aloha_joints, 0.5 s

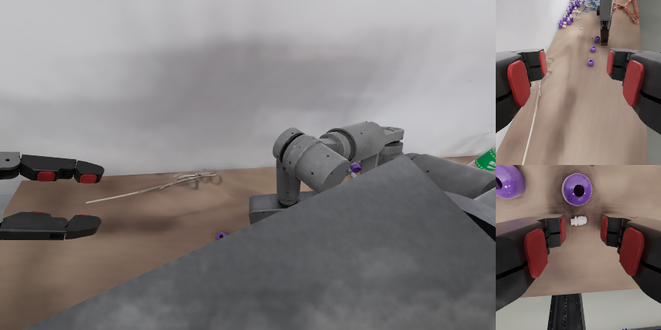R joints 142 -83 13 114 69 -109 -55, 231 -199 21, -20 -1 -98, -40 -91 9, 73. L joints -138 -54 117 -92 -102 96 57, 471 189 309, -13 -78 -61, -98 19 -4, 106. Torso joints 582. Base. Head -25 55. Camera 126 -28 778, 50 -22 -84, -42 -91 -1
[-2.405, -0.944, 2.039, -1.600, -1.776, 1.676, 0.988, 1.00, 2.483, -1.454, 0.234, 1.997, 1.212, -1.911, -0.966, 0.69, 0.582, 0.000, 0.000, 0.000, -0.437, 0.960]

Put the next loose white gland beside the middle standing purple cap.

[-2.405, -0.944, 2.039, -1.600, -1.776, 1.676, 0.988, 1.00, 2.469, -1.475, 0.287, 2.005, 1.209, -1.964, -0.958, 1.00, 0.582, 0.000, 0.000, -0.004, -0.434, 0.957]
